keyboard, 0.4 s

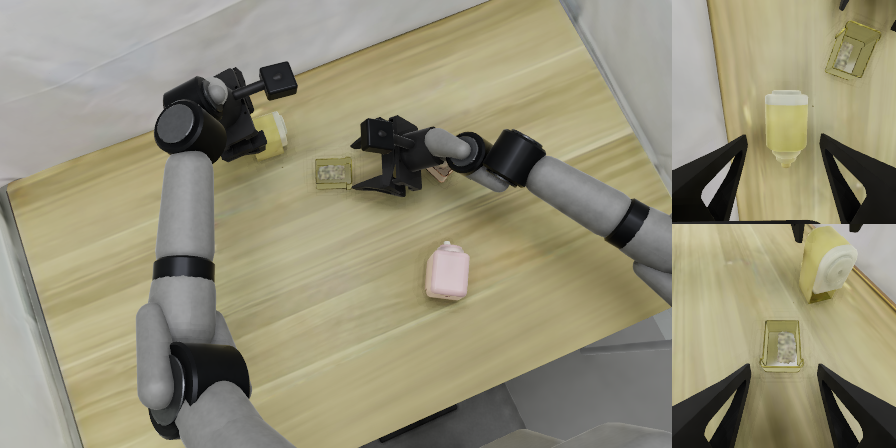R 36 903 313, -80 60 -2, -3 -1 100, 65. L -130 858 360, 28 95 11, 35 0 -94, 73. Camera 945, 0 97 24, 100 0 0

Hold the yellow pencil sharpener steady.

R> a3 f6 w2 e1 j1 L> d1 f13 w2
